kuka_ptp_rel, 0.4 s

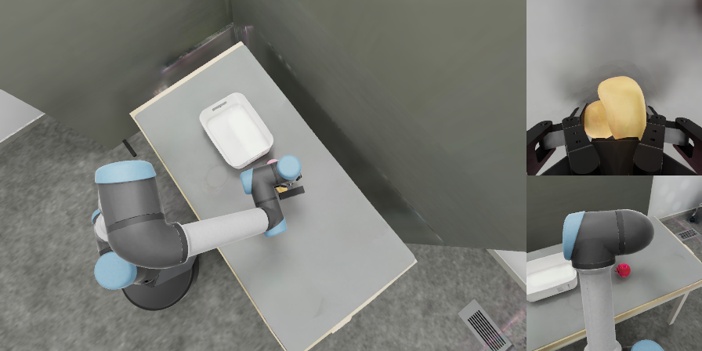R joints -141 -57 99 -132 -90 90, 497 -393 22, 0 1 -100, -63 77 1, 56. Camera 281 -394 1115, 19 8 -98, 37 -93 0

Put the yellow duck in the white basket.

PTP_REL {A1 -0.02, A2 -0.91, A3 -0.28, A4 1.19, A5 0.00, A6 -0.01}
GRIP(16.2)
